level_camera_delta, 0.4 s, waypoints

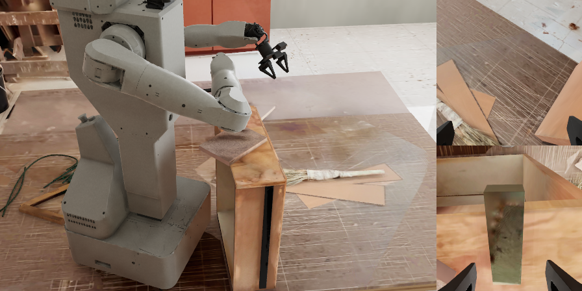R 27 1008 1735, 7 100 2, -11 -2 99, 55. L 274 932 1927, 53 67 -52, -71 0 -71, 89. Camera 1663, 0 56 83, 100 0 0

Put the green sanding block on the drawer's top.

R500512500499500500501 L501500501499501501500
